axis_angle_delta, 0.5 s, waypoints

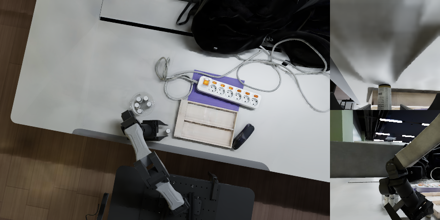R 329 126 45, 11 -58 -81, 98 17 0, 48. Camera 326 114 1508, 7 2 -100, 18 -98 -1

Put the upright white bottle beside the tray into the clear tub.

position: -0.3 -0.7 3.0; rotation: 0.98 0.19 0.00 38.4; gripper: 6.0
